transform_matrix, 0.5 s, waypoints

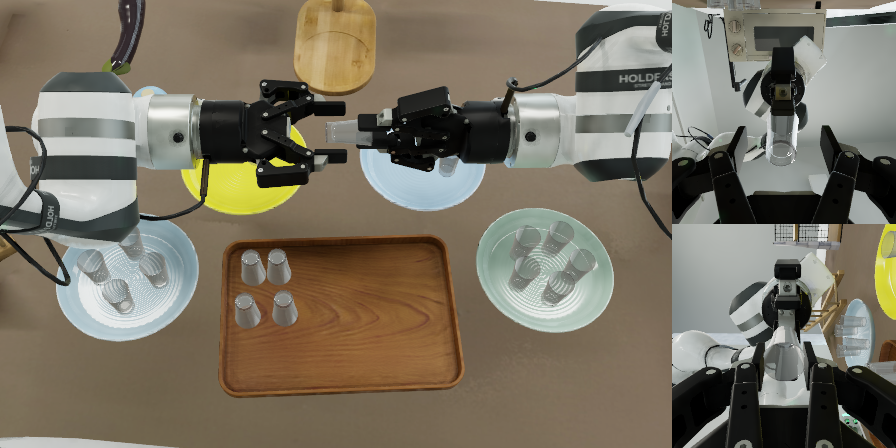R 476 -18 194, -8 100 1, 0 1 -100, 33. L 476 12 192, 8 -100 1, 100 8 0, 68. Camera -16 3 850, 49 1 -87, 6 -100 2
right matrix: 0.997 0.001 -0.082 0.476 0.082 0.008 0.997 -0.018 0.001 -1.000 0.008 0.194; gripper: 0.033
left matrix: 0.003 0.997 0.082 0.476 -0.006 0.082 -0.997 0.012 -1.000 0.003 0.006 0.192; gripper: 0.068

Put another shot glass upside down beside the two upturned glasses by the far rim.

right matrix: 0.996 -0.005 -0.085 0.475 0.085 0.003 0.996 -0.018 -0.005 -1.000 0.004 0.194; gripper: 0.000
left matrix: 0.005 0.997 0.081 0.473 -0.003 0.081 -0.997 0.013 -1.000 0.005 0.003 0.195
